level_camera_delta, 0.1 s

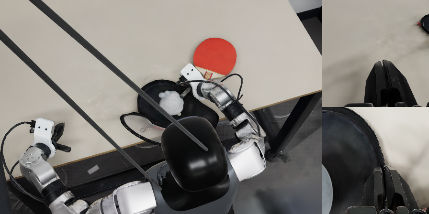R 78 1175 683, -51 70 49, 69 -1 73, 3. L -293 1082 501, 29 43 85, 95 -2 -31, 0. Camera 1187, 0 89 46, 100 0 0

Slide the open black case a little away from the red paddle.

R481500504499488500497 L500500500500500500500
